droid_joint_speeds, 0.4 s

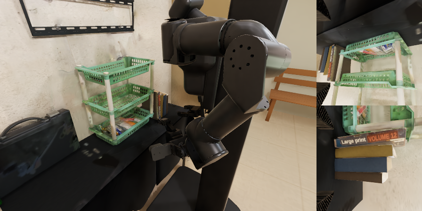R joints 27 -37 54 -74 -7 -58 -55, 183 -226 103, 98 1 -21, 1 -100 -1, 105. L joints 90 23 11 -123 90 10 -41, 55 223 214, 83 -44 -35, 31 -17 94, 105. Camera -294 745 680, 51 -73 -45, -82 -57 0

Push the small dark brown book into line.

done
